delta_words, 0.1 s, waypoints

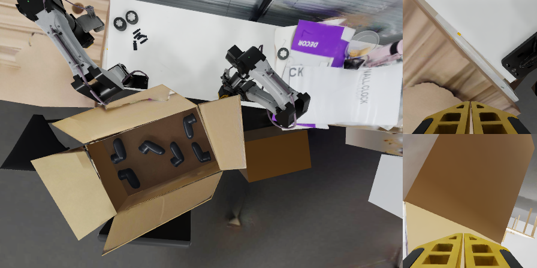R 136 781 48, -51 53 -67, 86 37 -36, 0. L -424 762 278, -10 99 -3, 63 5 -77, 0. Camera 942, 6 99 -14, 100 -6 0

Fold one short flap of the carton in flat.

R left 9 up 22 near 23 tipnear 7 ccw 3 tipleft 7 L left 54 down 6 near 45 tipnear 2 ccw 12 tipleft 5
